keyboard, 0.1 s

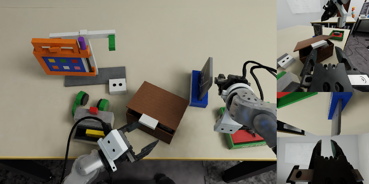R 229 525 312, 12 63 77, -99 -1 16, 28. L 25 572 182, 85 6 53, 53 1 -85, 55. Camera 677, 0 89 46, 100 0 0

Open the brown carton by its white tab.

L> d3 r12 w5 k1 j1
